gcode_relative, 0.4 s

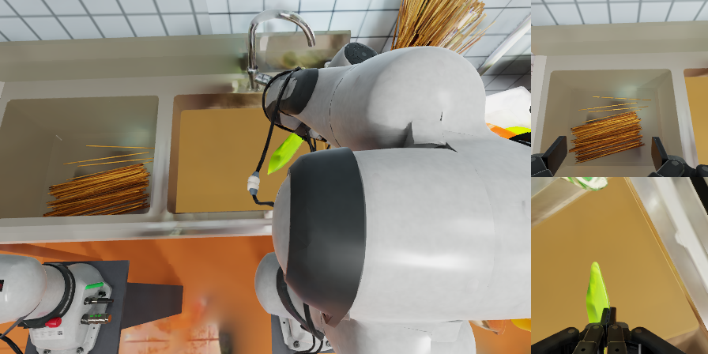R 391 -316 109, 8 15 -99, -45 -88 -17, 3. L 345 362 389, 45 0 -89, -1 -100 -1, 90. Camera -11 -193 882, 35 -1 -94, -2 -100 0

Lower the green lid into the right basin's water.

T1 G91 G1 X-0.4 Y-0.1 Z-64.0 A-0.6 B0.1 C-0.6 S0.3
